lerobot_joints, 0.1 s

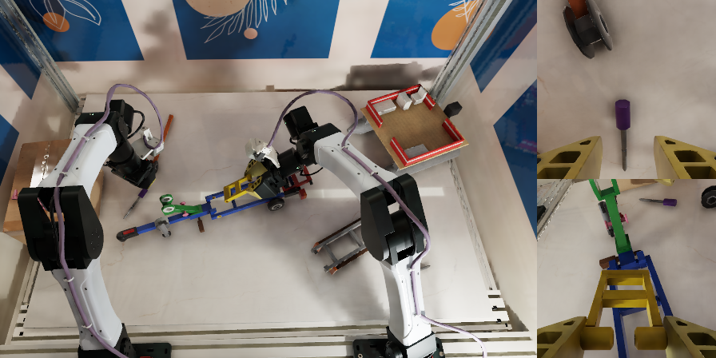R joints 24 130 105 -48 -61 -54, 381 24 119, -23 86 -46, 96 12 -25, 47. L joints 1 123 103 -67 1 32, 421 310 68, 3 -2 -100, -50 -87 0, 31. Camera -37 -10 905, 48 -1 -88, -2 -100 0
{"right_j1.pos": 23.5, "right_j2.pos": 130.4, "right_j3.pos": 105.0, "right_j4.pos": -47.8, "right_j5.pos": -60.8, "right_j6.pos": -54.4, "right_grip.pos": 51, "left_j1.pos": 1.3, "left_j2.pos": 123.5, "left_j3.pos": 102.8, "left_j4.pos": -67.3, "left_j5.pos": 1.4, "left_j6.pos": 31.9, "left_grip.pos": 34}

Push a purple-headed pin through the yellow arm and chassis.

{"right_j1.pos": 24.6, "right_j2.pos": 134.5, "right_j3.pos": 110.4, "right_j4.pos": -51.2, "right_j5.pos": -62.9, "right_j6.pos": -69.8, "right_grip.pos": 3, "left_j1.pos": 1.2, "left_j2.pos": 125.5, "left_j3.pos": 103.3, "left_j4.pos": -67.3, "left_j5.pos": -0.2, "left_j6.pos": 30.7, "left_grip.pos": 33}
